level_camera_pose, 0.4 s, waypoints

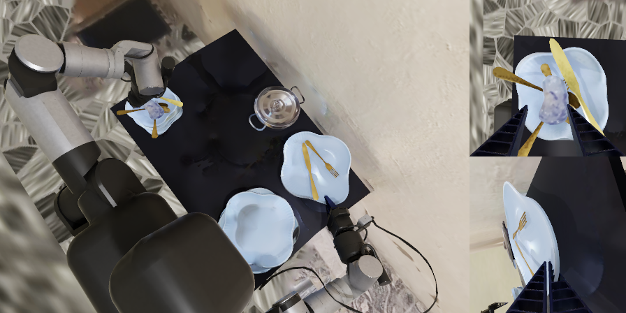R 333 1057 115, -9 50 86, 5 87 -49, 5. L -317 954 449, -33 93 16, 71 14 68, 57. Camera 1098, 0 97 25, 100 0 0
R583764279491550586505587451005 L421739362467593516571514568057

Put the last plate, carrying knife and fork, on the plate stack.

R582762278492544589504590456000 L421739362467593516572514568056
